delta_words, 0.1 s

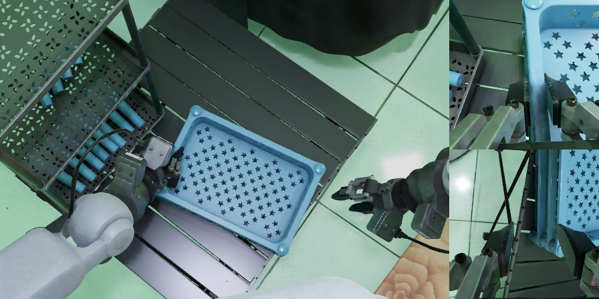R 217 1220 185, -51 86 6, -79 -49 38, 44. L -90 1261 293, 32 76 56, 90 -7 -43, 13. Camera 1334, 0 97 23, 100 0 0

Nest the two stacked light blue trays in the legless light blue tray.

R right 0 tipaway 0 open 1 L left 7 down 13 away 1 tipnear 1 tipright 1 close 13
